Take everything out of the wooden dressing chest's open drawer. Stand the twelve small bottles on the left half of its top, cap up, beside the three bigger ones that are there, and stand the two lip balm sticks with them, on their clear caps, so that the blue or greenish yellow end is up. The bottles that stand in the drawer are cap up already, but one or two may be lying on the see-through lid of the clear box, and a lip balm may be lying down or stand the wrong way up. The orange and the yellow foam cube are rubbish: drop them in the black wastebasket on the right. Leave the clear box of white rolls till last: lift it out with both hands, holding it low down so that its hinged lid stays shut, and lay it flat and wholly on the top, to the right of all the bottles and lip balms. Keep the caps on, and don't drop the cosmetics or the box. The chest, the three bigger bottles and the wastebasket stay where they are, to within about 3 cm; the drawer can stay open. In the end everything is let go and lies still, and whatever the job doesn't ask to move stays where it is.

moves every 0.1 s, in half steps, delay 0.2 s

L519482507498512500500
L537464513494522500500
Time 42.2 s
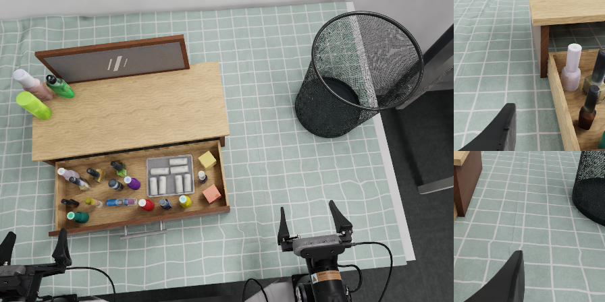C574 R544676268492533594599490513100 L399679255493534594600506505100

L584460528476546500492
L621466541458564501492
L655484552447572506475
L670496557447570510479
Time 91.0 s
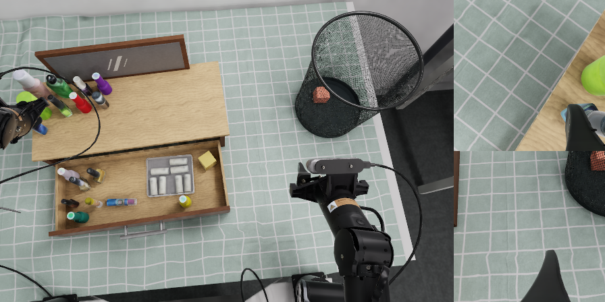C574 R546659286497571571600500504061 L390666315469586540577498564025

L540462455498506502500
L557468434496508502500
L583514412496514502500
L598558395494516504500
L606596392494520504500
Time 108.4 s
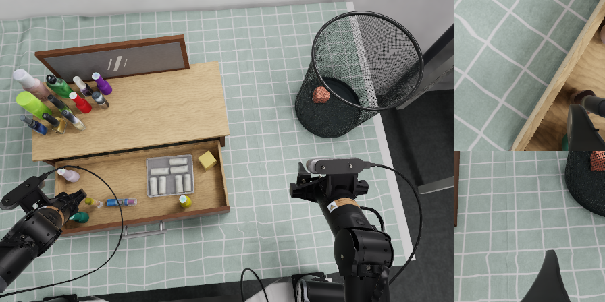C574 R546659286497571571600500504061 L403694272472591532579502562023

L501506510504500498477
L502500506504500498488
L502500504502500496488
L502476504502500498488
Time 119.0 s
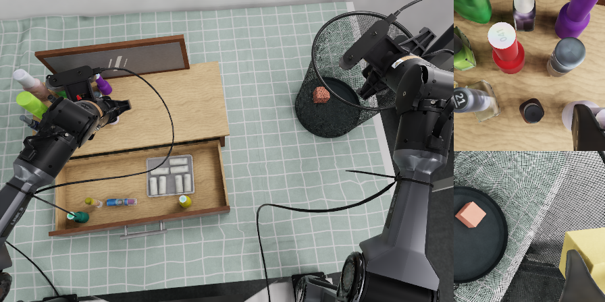C574 R573633334515571569561438550035 L433666321487587548596500527017

R496498502 L500496500
R496498502
R496498502
hold
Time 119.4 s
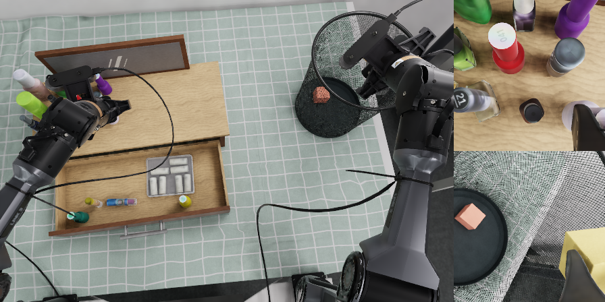C574 R573633334515571569561438550035 L433666321487586549596500527017

hold
hold
hold
R500496500500500498520 L502508500
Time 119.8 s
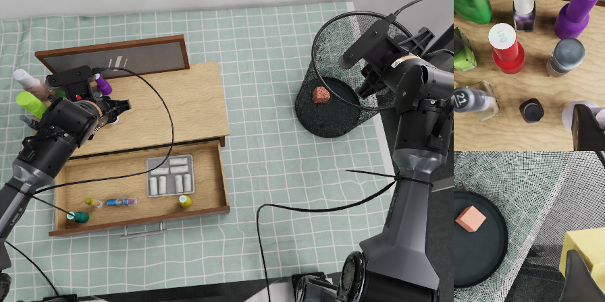C574 R573633335515570569561438550035 L433666321487586549596500527017

R500496500500500498520 L502516498
R500496500500500500517 L502522498
R498496500 L502524496
R490486479500504504500 L502520498
R481476458501508510500 L502516498
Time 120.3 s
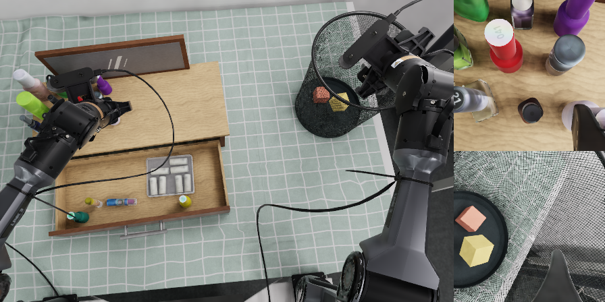C574 R573633335515570569561438550054 L433668321488587549597499526017

R458500419502518528500 L500512498502500502514
R440536387501526544500 L500508498502500504513
R427574372499536560500 L500506498500500504511
R423588374503544570500 L500506498
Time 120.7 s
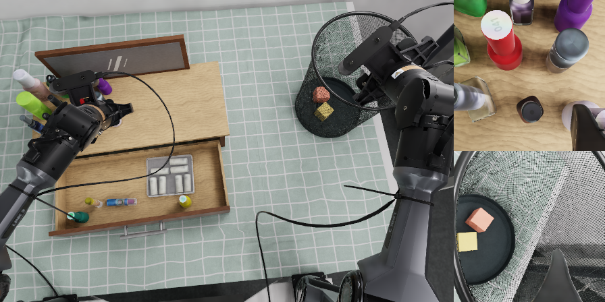C574 R568632323513571569571445544054 L433669321488586549596499526028

R423594378507548573500 L503488486
R423596380507548573500 L506470476
R432586395505540561500 L502462446498494502500
R441576409504534550500 L498460422498490500500
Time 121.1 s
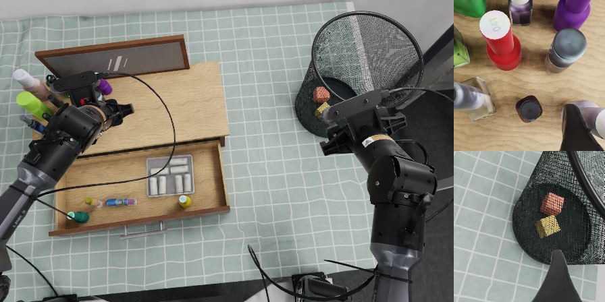C574 R556647301503573568594475522054 L434668319487586549597500526029

R457556435503524534500 L483494384498480500500
R470542452504516522500 L471530357496472502500
R486524473503508510500 L459562347496466504500
R495512488502504504500 L455574348496462504500
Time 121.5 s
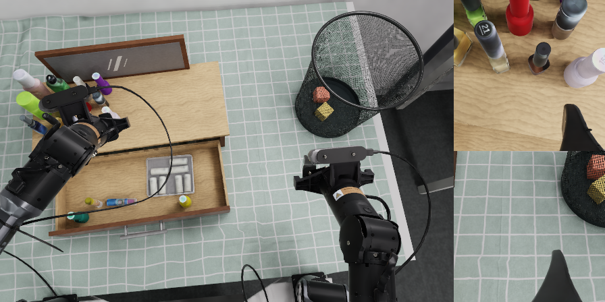C574 R547658288497571570600498506054 L433663303485586549594498533029

R500504498 L451584354498464504500
L451588358498464502500
L454584394500472502500
L459578431500480502500
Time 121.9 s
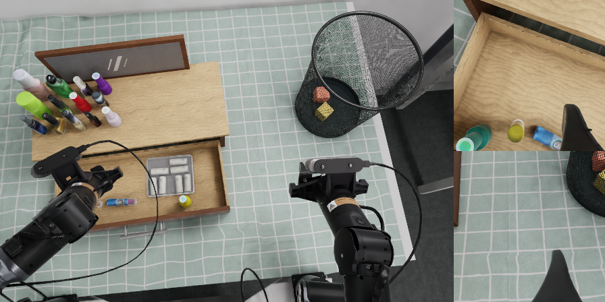C574 R546659287496571571600500505054 L426676278476587544587499550029

L470564476502490502500
L480554502
L487532509
L490520505
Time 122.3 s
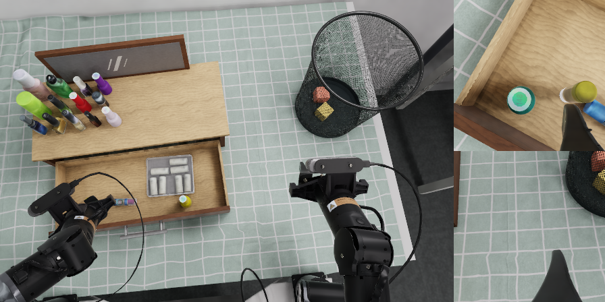C574 R546659287497571571600500505054 L422686270473586543583498556029

L488514499496498506500
L488512497495496508500
L490512497495498508500
L490512497496498506500
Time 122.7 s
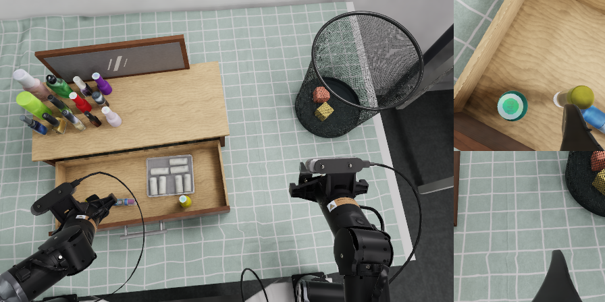C574 R546659287497571571600500505054 L422687271474586544583497556029

L490508497498498506500
L492506497
L494502498
L496502498
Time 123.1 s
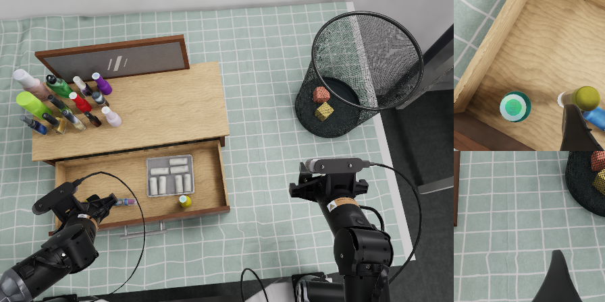C574 R546659287497571571600500505054 L421689271472586543583499556029

hold
hold
hold
hold
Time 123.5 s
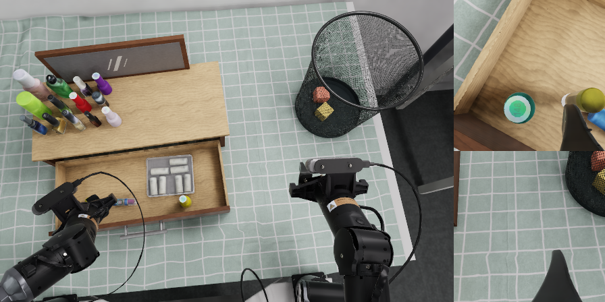C574 R546659287497571571600500505054 L420689271471586542582500557029

hold
L495516510
L491534517
L492538521
L497534520
L501518514502502496470
L503508508502502496470
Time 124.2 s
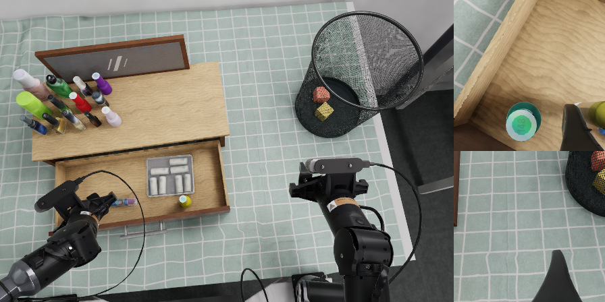C574 R546659287497571571600500505054 L418694273469586541582502557029

L506502506500502496484
L506500504500500496484
L504476504500500496484
L504452506
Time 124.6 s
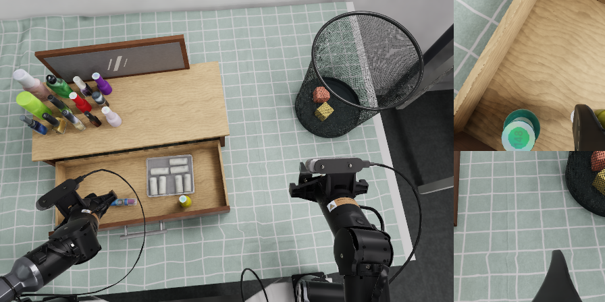C574 R546659287497571571600500505054 L418695274470586542582502557016

L482410529500494496490
L460380551502488496490
L432372575502482496490
L417378588502480498490
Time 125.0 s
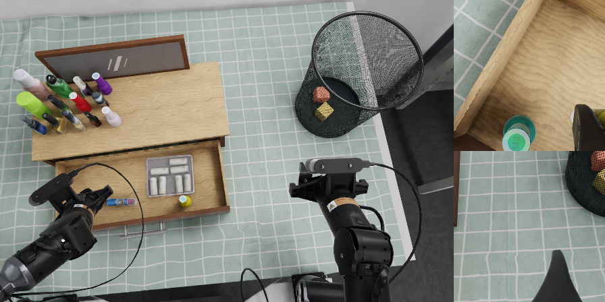C574 R546659287497571571600500505054 L415685278469586541580500560016

L407390595500480498490
L404402601500482500490
L419434588498488500490
L434458573498492498490
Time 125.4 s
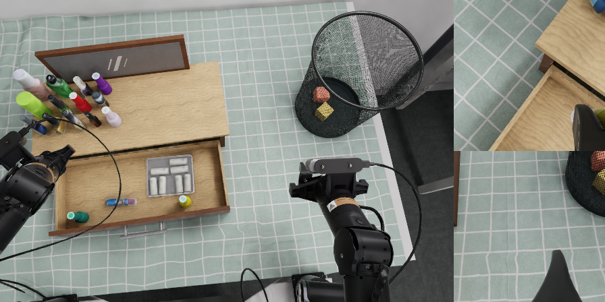C574 R546659287497571571600500505054 L400666295464585537571499571016

L463498543
L484522523
L499520510
L505510508
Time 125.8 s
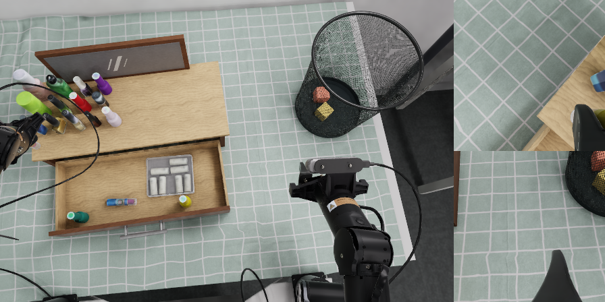C574 R546659287497571571600500505054 L390664303462586533567501574016

L508500507
L508496507
L508494507
L506494506
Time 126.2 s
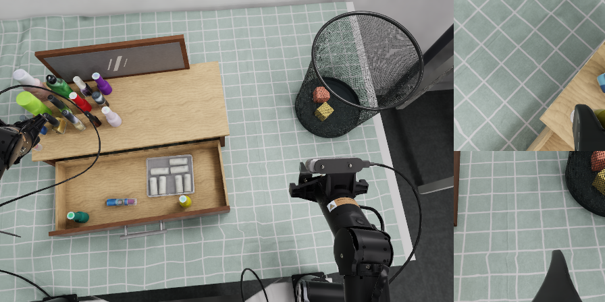C574 R546659287497571571600500505054 L391666303462586533568502574016

L506494506
L504496504
L504496502
L502496502
L500496500
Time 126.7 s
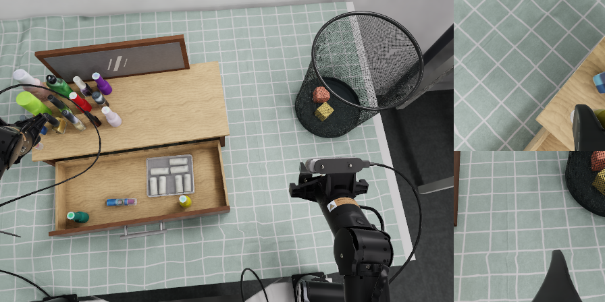C574 R546659287497571571600500505054 L391666304463586534568500573016

L500496500
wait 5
L500506500
L502514500
L502520500
L500524496
L498524496
L498522498
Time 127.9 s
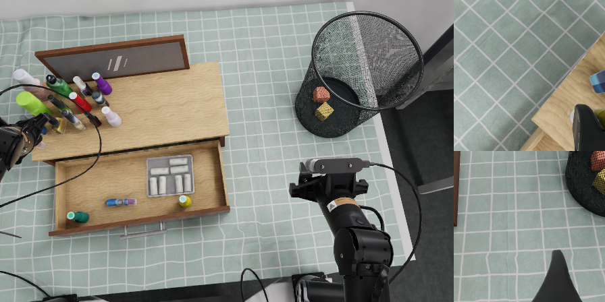C574 R546659287497571571600500505054 L392667304464586535568498574016

L498516498498500504514
L498510498498500504513
L498508498498502504511
L498510496
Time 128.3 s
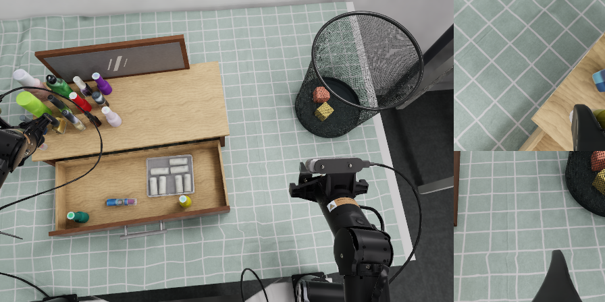C574 R546659287497571571600500505054 L391669304464586535567498574027

L509490489
L518466479
L534460448492514499500
L542460421488522497500
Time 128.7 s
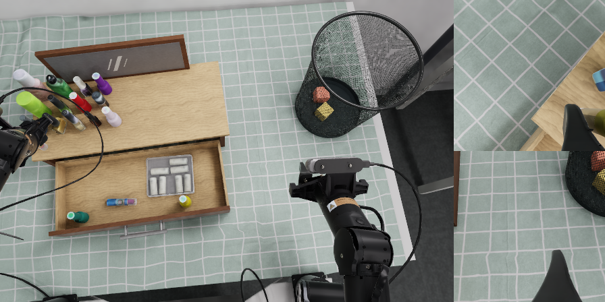C574 R546659287497571571600500505054 L393668304464586536568498573028

L555500382481544491500
L561542352473560488500
L560578340467570487500
L564594346469576486500
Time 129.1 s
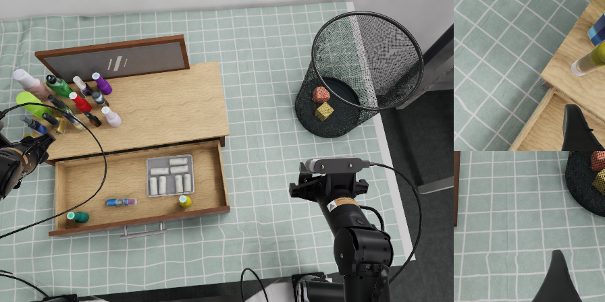C574 R546659287497571571600500505054 L400665287473590535581501559028

L553596382477562486500
L543594411483548489500
L525578458491528491500
L513564489496514496500
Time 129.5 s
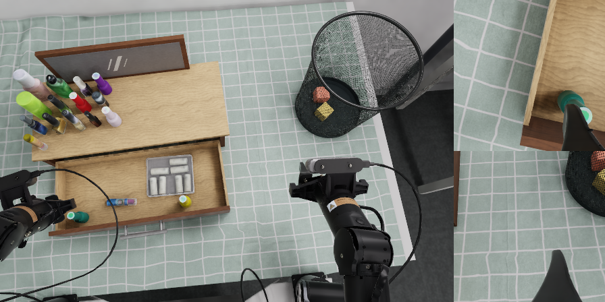C574 R546659287497571571600500505054 L408680264491596527596502527028

L506536504500506496500
L504520504
L502512500
L500510498
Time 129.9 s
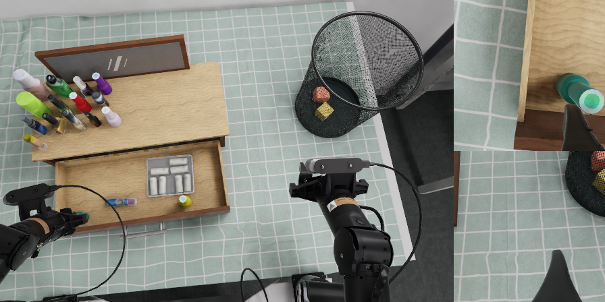C574 R546659287497571571600500505054 L410687263494596527598500520028

L500508498
L500506498
L500504498
hold
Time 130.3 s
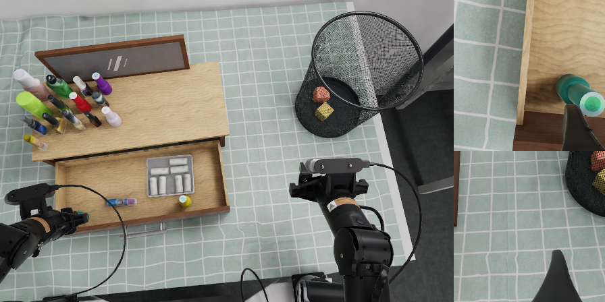C574 R546659287497571571600500505054 L410688263495596526598500520028

hold
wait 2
L500518506
L499538514
L499542514
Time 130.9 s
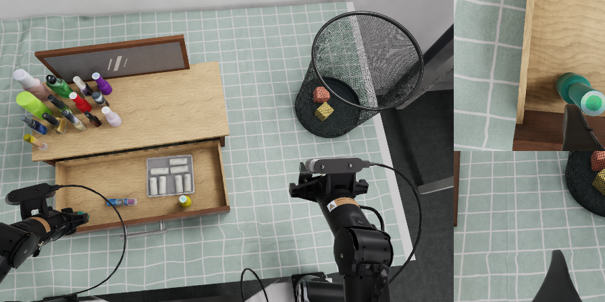C574 R546659287497571571600500505054 L410689263495596526598500520028

L499536514
L497520510502500500471
L498508506502500502471
L498500504502502502485
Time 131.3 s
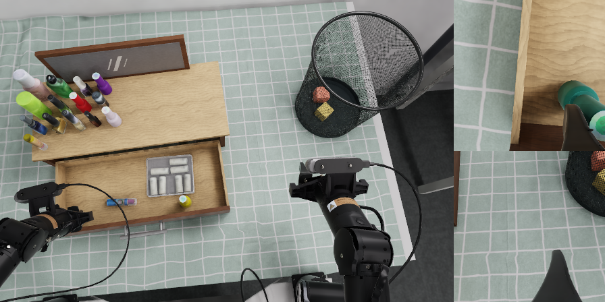C574 R546659287497571571600500505054 L410695265496597525598499521016

L498498502502502502484
L498474504506502500484
L498450506510502501490
L491408537514502501490
L487376569518500499490
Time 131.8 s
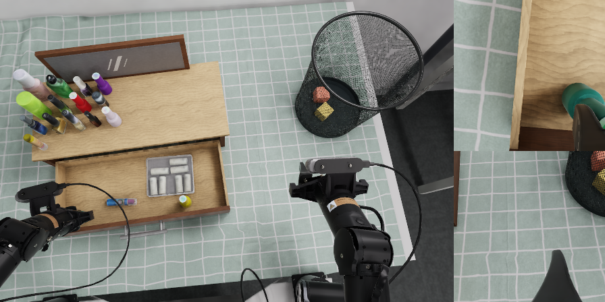C574 R546659287497571571600500505054 L410694265496596527598498520016

L480368605510504501490
L479374621500506502490
L476394631492510503490
L474406632490512503490
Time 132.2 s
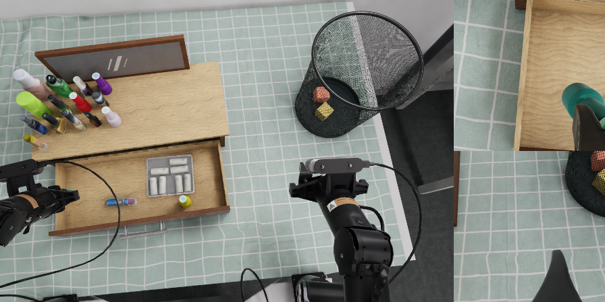C574 R546659287497571571600500505054 L407674281496594533598498519016

L477434613492512501490
L481458593494510502490
L490494551494506500490
L496520524
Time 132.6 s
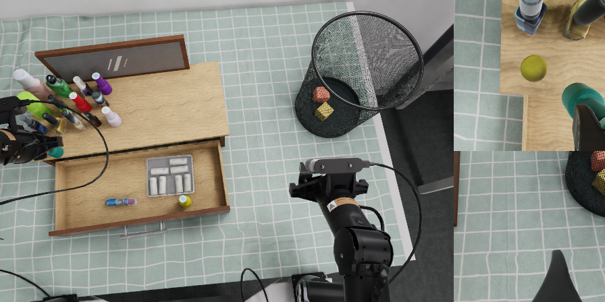C574 R546659287497571571600500505054 L404663302496596529599500514016

L500518504
L500506502
L500496502
L500492502
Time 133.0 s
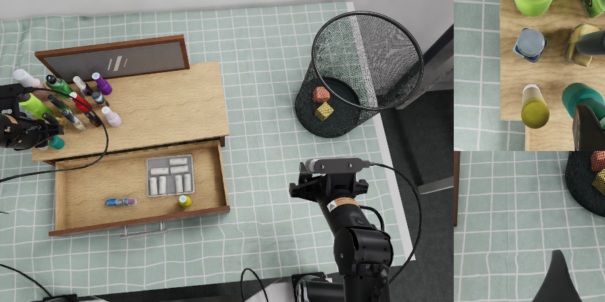C574 R546659287497571571600500505054 L403666305497597526599500512016

L502492502
L500494502
L500494502
L502494502
L500494500
L500494500
L500494500
L500496500
L500496500
L500496500
L500496500
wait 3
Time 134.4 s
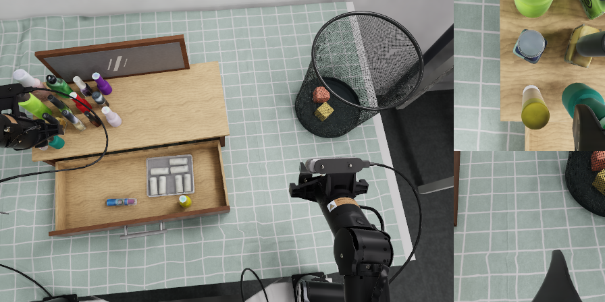C574 R546659287497571571600500505054 L403666305497596527599500512016

hold
L500508500
L500518498
L500524498498500502490
L500528496
L500524496
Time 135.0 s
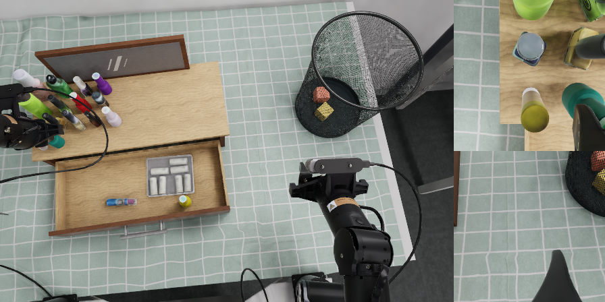C574 R546659287497571571600500505054 L403667305497596528599499512016

L498524496
L498520496496500502516
L498514496496500502516
L498510496496500502513
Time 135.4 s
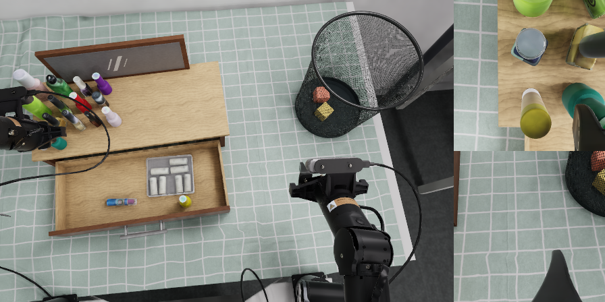C574 R546659287497571571600500505054 L403669305497596527599499512018

L498510496
L499490490
L501470484
L522458470502500500500
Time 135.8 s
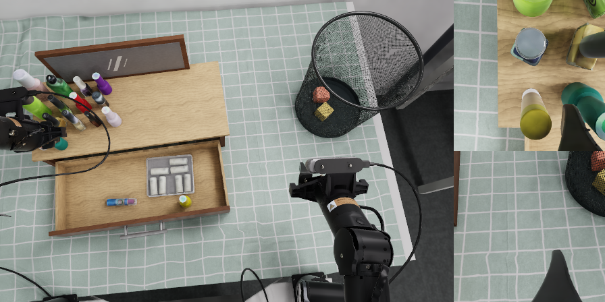C574 R546659287497571571600500505054 L403669305497596527599500512031

L545454457508500501500
L591476441506500498500
L622504427498500498500
L640530422
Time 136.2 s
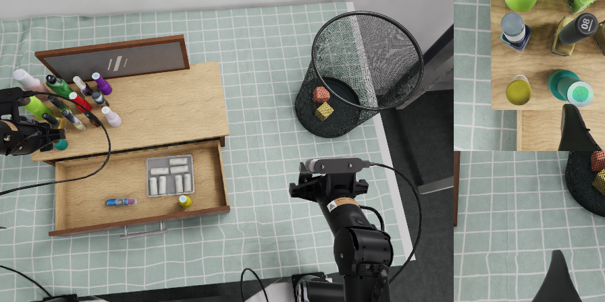C574 R546659287497571571600500505054 L410661300498595532599498511031

L644540425496494500500
L644546429498490502500
L643548433502488502500
L643552435504486502500
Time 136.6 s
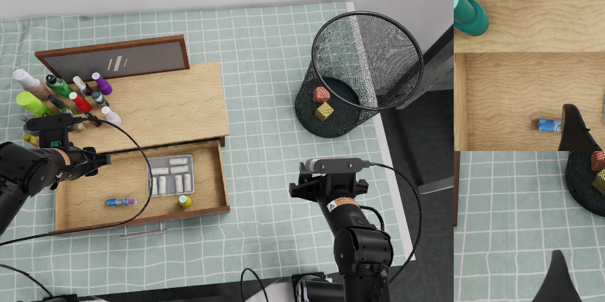C574 R546659287497571571600500505054 L435665287499595530599497511031

L643562437504488502500
L639568438504490502500
L639570442506492502500
L611566460506492504500
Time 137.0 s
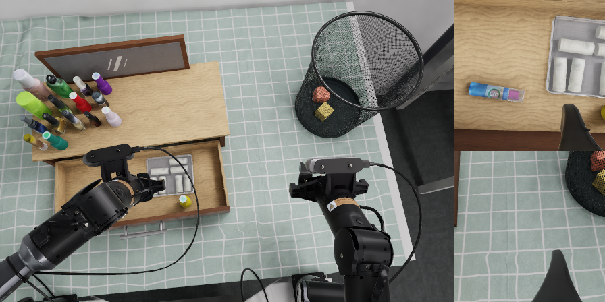C574 R546659287497571571600500505054 L459674276498595532599497516031

L586564476504494506500
L544560497502496506500
L517556509502498506500
L503538510
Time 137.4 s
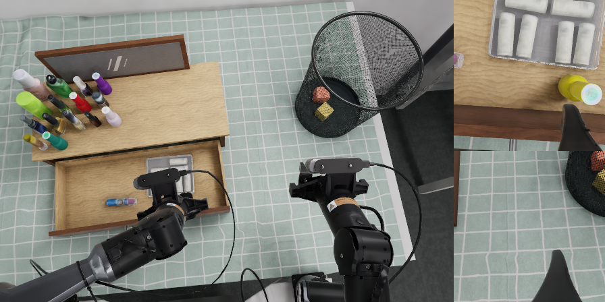C574 R546659287497571571600500505054 L475684271495594533598498519031

L496524506
L492516501
L490514501500498506500
L490514501500498506500
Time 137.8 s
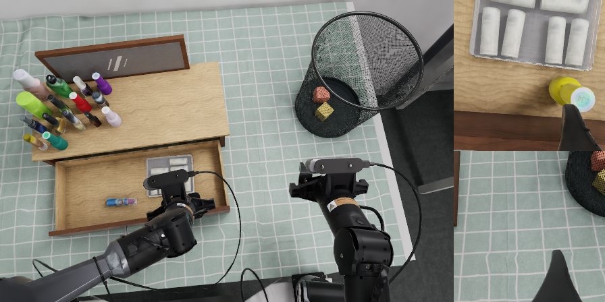C574 R546659287497571571600500505054 L477687272496594534598497519031

L492512501
L492510499
L494508500
L496504500
hold
